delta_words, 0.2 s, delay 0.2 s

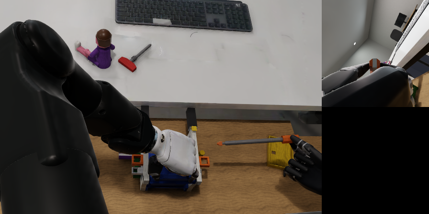R 391 646 408, -59 -30 75, 15 87 47, 16, tips -22 94 166, -23 134 173, -27 102 120, -46 104 116, -64 103 111. L 133 718 322, 3 100 -4, 100 -3 2, 64, tips -6 78 167, -6 156 177, 7 99 121, 26 105 118, 44 109 116. Camera 713, 12 81 58, 99 -14 0

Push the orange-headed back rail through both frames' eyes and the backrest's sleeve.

R left 3 down 56 near 33 tipnear 16 cw 1 tipleft 6 close 16t500500500i500500500 L right 0 tipaway 0 close 45t500499500i500500500m500500500l500500500
